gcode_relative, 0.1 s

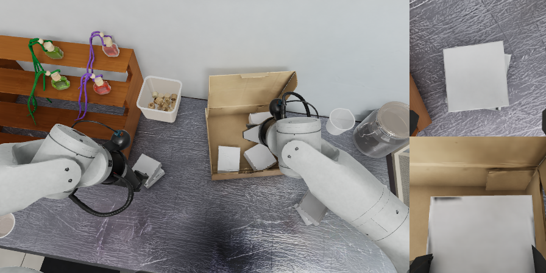R 477 -91 105, 54 14 -83, 25 -97 -1, 62. L 296 222 133, 28 -13 -95, -41 -91 0, 82. Camera 106 9 815, 40 7 -91, 17 -99 0

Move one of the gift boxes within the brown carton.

T1 G91 G1 X0.7 Y0.4 Z-0.5 A-0.2 B0.0 C0.0 S57.6
